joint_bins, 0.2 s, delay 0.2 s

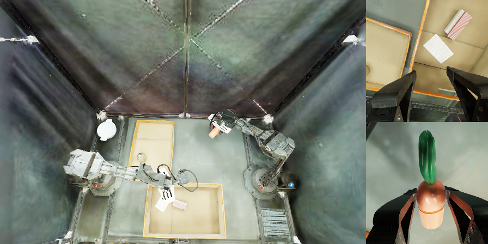R joints -50 15 12 1 65 84, 302 -206 72, -2 -1 -100, -69 -73 2, 39. L joints -10 5 -1 -1 84 -31, -69 88 198, -1 0 -100, -93 -36 1, 46. Camera -167 4 1136, 45 1 -90, 2 -100 1

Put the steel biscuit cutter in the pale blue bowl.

128 128 128 128 128 128 116 158 104 155 128 125 119 190
